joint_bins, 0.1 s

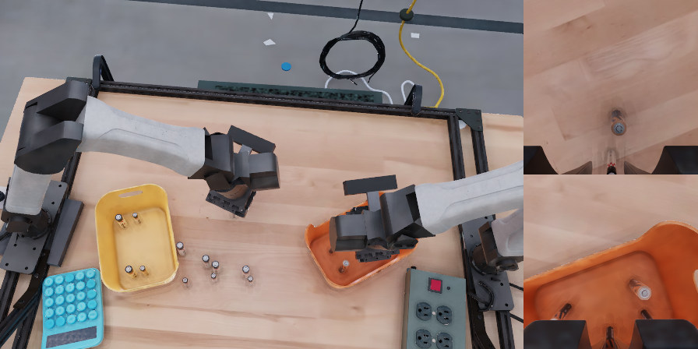R joints 2 90 52 -51 19 84, -16 -209 46, 32 6 -95, 21 -98 1, 7. L joints 14 119 85 -48 -16 -60, 63 63 39, 30 -11 -95, -37 -93 -1, 34. Camera -307 -7 967, 44 1 -90, 7 -100 2

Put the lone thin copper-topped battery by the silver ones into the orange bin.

128 128 128 128 128 128 0 128 128 128 128 128 128 118
